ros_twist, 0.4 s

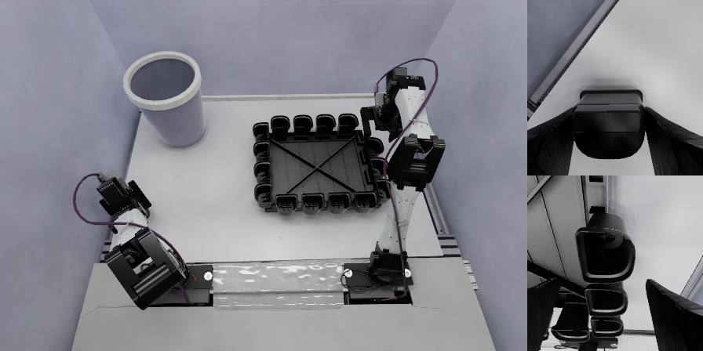R 444 -365 128, 15 2 -99, 4 -100 -2, 86. L 222 488 62, 55 46 -70, 63 -77 -2, 63. Camera -169 45 960, 49 0 -87, -2 -100 -1

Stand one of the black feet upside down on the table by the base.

right_twist: {linear: {x: -0.001, y: -0.001, z: 0.001}, angular: {x: -0.01, y: 0.00, z: -0.01}}
right_gripper: {position: 0.086}
left_twist: {linear: {x: 0.000, y: 0.002, z: -0.001}, angular: {x: 0.00, y: -0.01, z: 0.00}}
left_gripper: {position: 0.022}
